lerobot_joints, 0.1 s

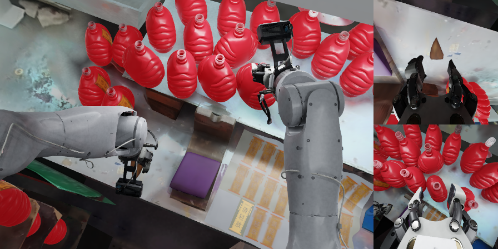R joints -21 -91 69 -51 -70 -8 59, 709 -49 302, 68 36 -64, 47 -88 0, 64. L joints -11 -69 54 -73 114 -28 29, 445 228 39, 0 0 -100, -18 98 0, 55. Camera 197 -13 1037, 38 13 -92, 32 -95 0
{"right_j1.pos": -21.5, "right_j2.pos": -91.5, "right_j3.pos": 68.6, "right_j4.pos": -51.4, "right_j5.pos": -69.6, "right_j6.pos": -8.4, "right_j7.pos": 59.1, "right_grip.pos": 53, "left_j1.pos": -10.7, "left_j2.pos": -68.8, "left_j3.pos": 53.8, "left_j4.pos": -72.6, "left_j5.pos": 114.1, "left_j6.pos": -28.3, "left_j7.pos": 28.8, "left_grip.pos": 46}

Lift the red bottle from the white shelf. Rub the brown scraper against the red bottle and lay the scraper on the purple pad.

{"right_j1.pos": -21.1, "right_j2.pos": -92.1, "right_j3.pos": 68.1, "right_j4.pos": -47.9, "right_j5.pos": -70.1, "right_j6.pos": -8.8, "right_j7.pos": 56.0, "right_grip.pos": 48, "left_j1.pos": -8.8, "left_j2.pos": -69.5, "left_j3.pos": 53.8, "left_j4.pos": -70.5, "left_j5.pos": 114.3, "left_j6.pos": -27.4, "left_j7.pos": 28.6, "left_grip.pos": 45}
